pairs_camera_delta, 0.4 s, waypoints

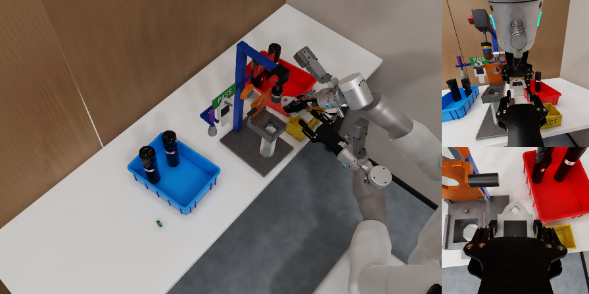R 219 -132 1263, -43 1 90, 74 -56 36, 55. L 261 -86 1253, -66 -69 29, 74 -56 36, 48. Camera 1183, 0 -55 -84

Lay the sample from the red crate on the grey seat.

R: position x=+0 y=+0 z=+0 grip=-40 | L: position x=-5 y=-5 z=+0 rotation rx=+0.2 ry=+0.0 rz=+0.0 grip=+1
